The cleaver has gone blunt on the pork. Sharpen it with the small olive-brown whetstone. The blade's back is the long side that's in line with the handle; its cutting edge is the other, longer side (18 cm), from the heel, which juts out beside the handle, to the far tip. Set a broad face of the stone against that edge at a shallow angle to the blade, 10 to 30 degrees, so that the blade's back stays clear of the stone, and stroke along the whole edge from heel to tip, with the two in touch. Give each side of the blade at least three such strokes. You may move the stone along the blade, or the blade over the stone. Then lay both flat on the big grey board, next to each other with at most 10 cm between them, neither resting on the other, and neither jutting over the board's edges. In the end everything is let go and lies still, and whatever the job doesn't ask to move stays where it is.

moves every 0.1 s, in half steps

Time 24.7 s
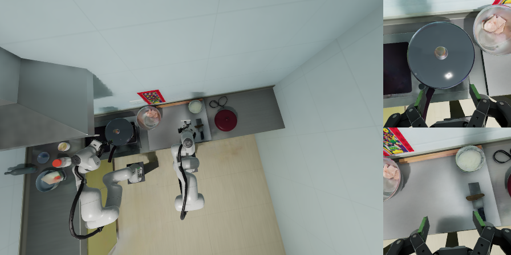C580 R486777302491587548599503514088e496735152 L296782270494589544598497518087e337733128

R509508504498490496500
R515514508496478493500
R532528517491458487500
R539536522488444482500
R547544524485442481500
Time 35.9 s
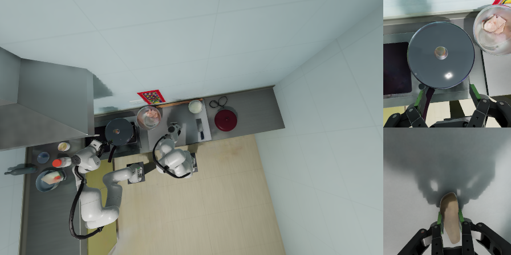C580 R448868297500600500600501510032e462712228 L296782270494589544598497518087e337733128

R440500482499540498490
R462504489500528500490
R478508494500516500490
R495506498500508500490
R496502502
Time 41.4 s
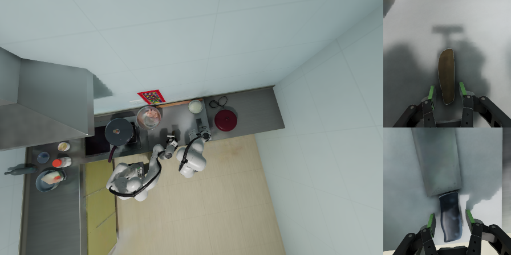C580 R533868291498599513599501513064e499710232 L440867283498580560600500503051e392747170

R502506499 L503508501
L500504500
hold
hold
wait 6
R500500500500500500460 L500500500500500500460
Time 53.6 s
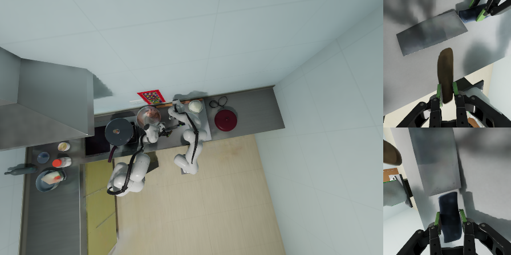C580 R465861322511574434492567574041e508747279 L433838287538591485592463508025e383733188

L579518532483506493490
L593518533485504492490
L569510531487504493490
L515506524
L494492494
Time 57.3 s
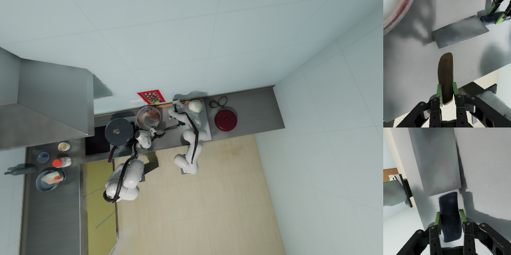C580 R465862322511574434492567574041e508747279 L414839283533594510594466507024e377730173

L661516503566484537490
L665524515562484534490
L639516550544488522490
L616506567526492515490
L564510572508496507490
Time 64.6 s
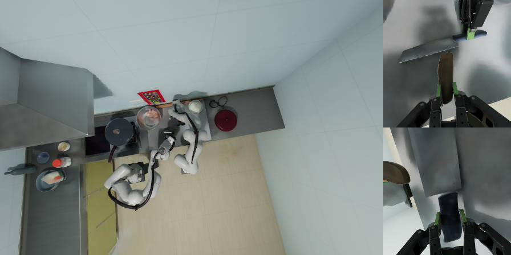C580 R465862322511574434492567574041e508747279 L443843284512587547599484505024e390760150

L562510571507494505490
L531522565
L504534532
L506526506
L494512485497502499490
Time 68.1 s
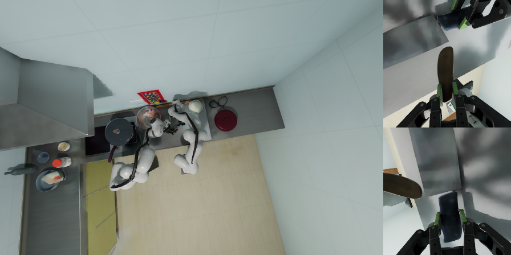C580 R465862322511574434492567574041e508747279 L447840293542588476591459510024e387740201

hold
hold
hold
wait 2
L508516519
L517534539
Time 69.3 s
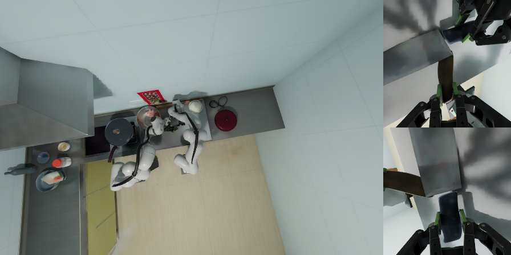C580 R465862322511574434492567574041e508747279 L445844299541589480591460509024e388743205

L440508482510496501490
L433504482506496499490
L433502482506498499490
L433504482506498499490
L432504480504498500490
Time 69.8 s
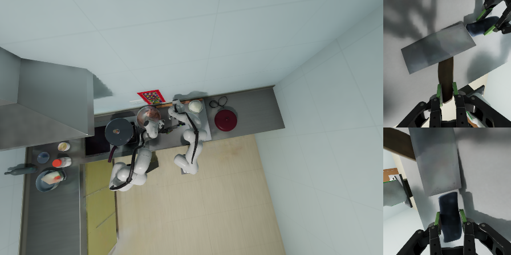C580 R465862322511574434492567574041e508747279 L428846295541590486591460510024e385736197

L435504481504498500490
L433502482504498500490
L433504482504498500490
L430502481504498498490
L430504481504498500490
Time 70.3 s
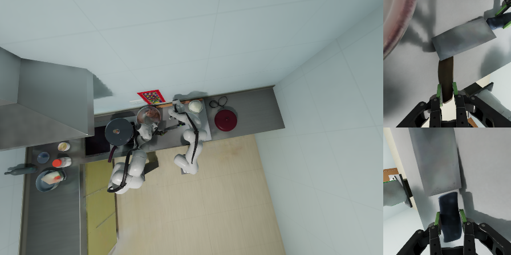C580 R465862322511574434492567574041e508747279 L410847290542590489591459511024e380730193

L430504481506496499490
L447498479
L462490480
L508464477508500502490
L544442472514498508490
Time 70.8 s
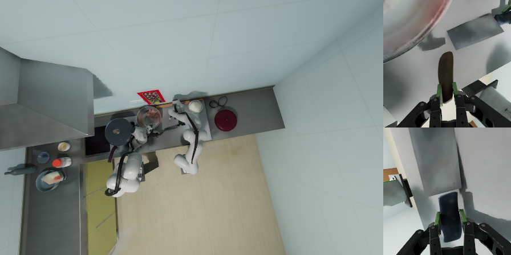C580 R465862322511574434492567574041e508747279 L402843285541591495591459510024e376728184

L609456470537492521490
L641486482556486531490
L663516502568484536490
L663524516562484534490
L637514551542486523490
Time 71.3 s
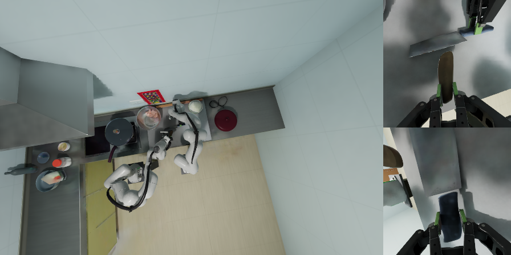C580 R465862322511574434492567574041e508747279 L436842282516590540598480505024e386751151

L618506566526492515490
L566510571510496506490
L533524564
L504532532
L508522507
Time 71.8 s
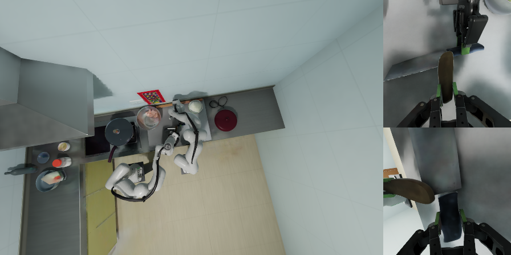C580 R465862322511574434492567574041e508747279 L451847296508586550599486508024e398767161

L496512489497502499490
L476504490493502499490
L450504488488502500490
L442504481487502498490
L435506476490502499490
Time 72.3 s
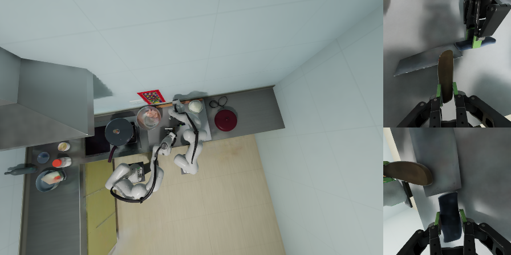C580 R465862322511574434492567574041e508747279 L442850293510589544599486507024e395761160

L432506476493502499490
L433506477493502499490
L434504479493502499490
L434504479492502498490
L434504479492502498490
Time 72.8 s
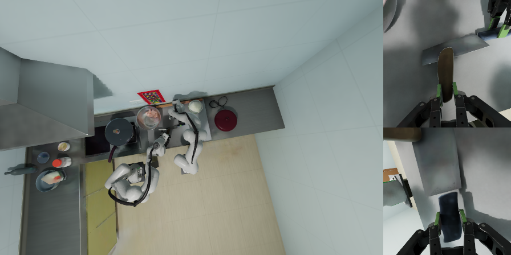C580 R465862322511574434492567574041e508747279 L427851288510592538599486507024e391753158

L433504477493502499490
L433504477493502499490
L433504477490502499490
L431504478490502499490
L446500477495502498490
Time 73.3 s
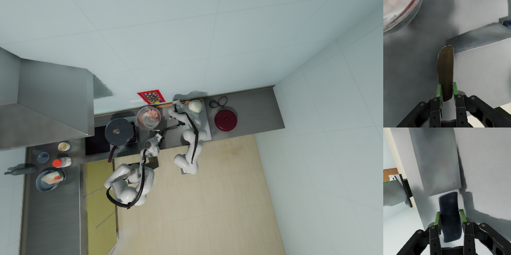C580 R465862322511574434492567574041e508747279 L407853283511595530599486507024e386745157

L462496475
L486494483
L497494495
L503496505
L501498506
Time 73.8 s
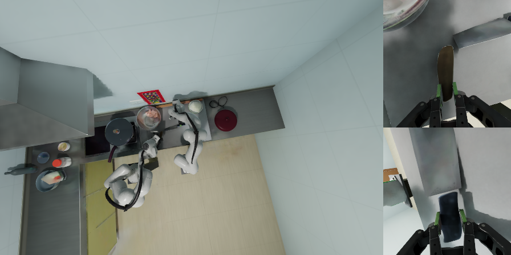C580 R465862322511574434492567574041e508747279 L404852280511595530599486507024e383743155

hold
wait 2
R501502497508500502490 L511498496504500503490
R501506497516500505490 L522496490509500504490
R504510495531498511490 L544500476519500510490
R506514494543498515490 L556506465528500514490
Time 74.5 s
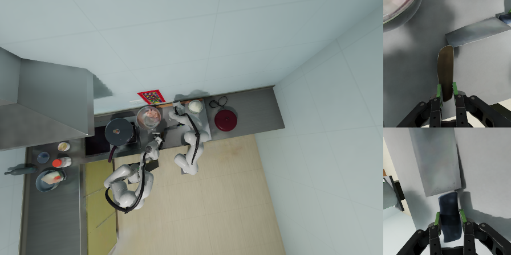C580 R465863323507584446488554583041e512740273 L410852277508592538599489505024e383748148

R506516490548498517490 L563518461529500516490
R507516487548498517490 L557528467528498514490
R502514492545498516490e529454427 L547540477523498513490
R502514495545498516490e526464436 L545546482521498509490
R502512495537500514490 L529546486515498506490
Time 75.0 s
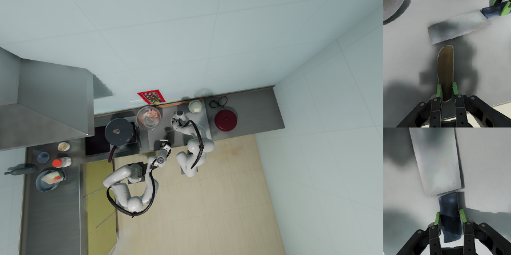C580 R465866322495598481482518597041e518727256 L423860269499583556600499504024e382768133

R502510495531500511490 L517540493509500504490
R499504498519498506490 L504526500
R499502498514500504490 L504516503
R500502500505500502490 L500506504
hold
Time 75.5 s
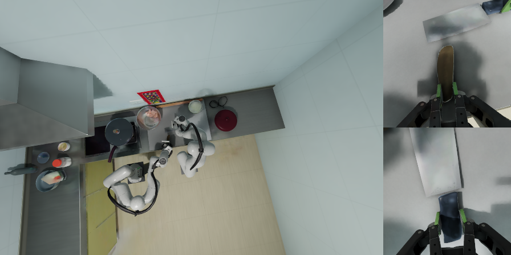C580 R465868321489599497481501598041e519723250 L425867268498581559600500504024e383774133

hold
hold
R501500502502500499521 L500500500503500501529
R501500502502500499521 L500500500503500501529
R501500502500500500521 L500500500500500500529
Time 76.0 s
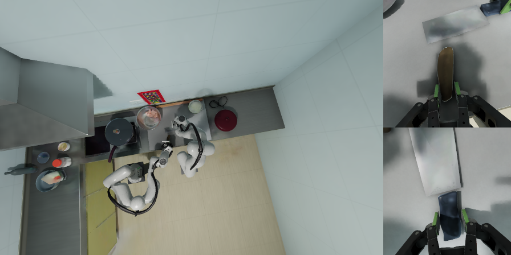C580 R466867321490599497481501598052e518723250 L426867268498580560600500503037e383775132

R500500500501500502514 L499500498500498500520
R500500500501500502505 L500500500500500500511
hold
R500472500500500500526 L501472497
R500444500500500500526 L500446496
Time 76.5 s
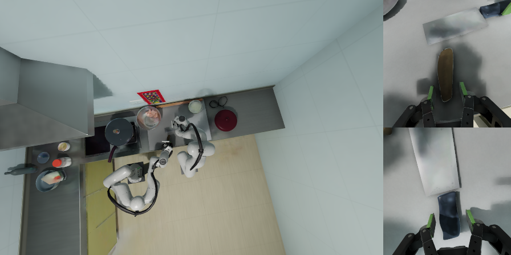C580 R465866321489599498481500598065e518723249 L426865269498580560600500503053e383775132

R506402499499500498523 L498396471498498501535
R506420494497500499514 L498428471498498501535
R507406496498500501505e515480428 L497412461498500501532
R504434495 L495454482501500502523
R508432498 L497446479500498500515
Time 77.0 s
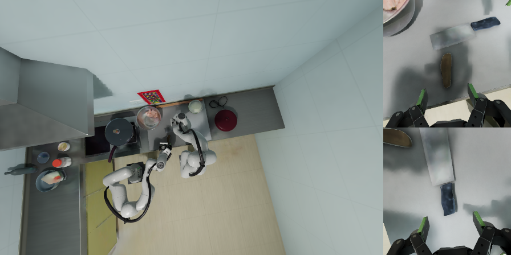C580 R467843322489599498481500598088e519716232 L426844262498580559600500503085e372767125

R504446495 L499460473500498500506
R499460498 L499468482
R502486499 L497486490
R498506496 L496504505
L501502506
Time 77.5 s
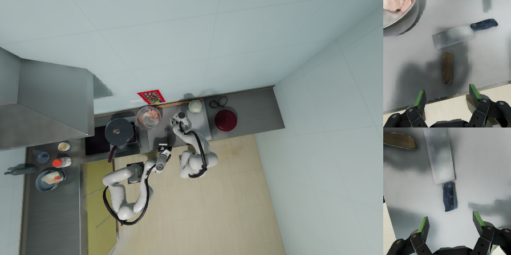C580 R467838321489599497481501598088e522717228 L426840260497580560600501504087e368766122

L504500500
hold
hold
hold
hold
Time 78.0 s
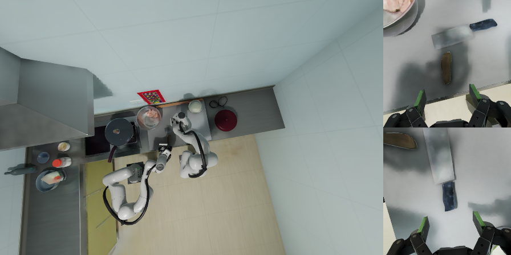C580 R467838322489599497481501598088e522717228 L426840260497580560600501504087e369766122

hold
hold
hold
hold
hold
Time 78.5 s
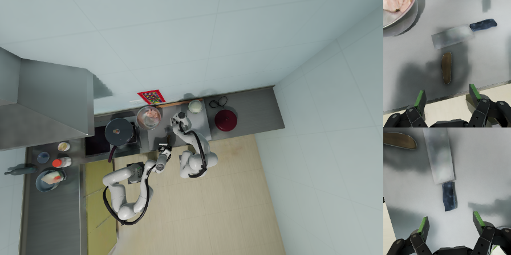C580 R467838322489599497481500598088e522717228 L426840260497580560600501504087e369766122

hold
hold
hold
hold
hold
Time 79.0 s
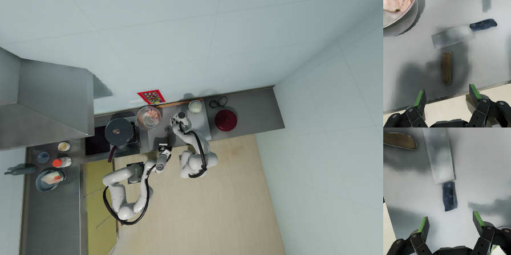C580 R467838322489599497481500598088e522717228 L426840260497580560600501504087e369766122

done
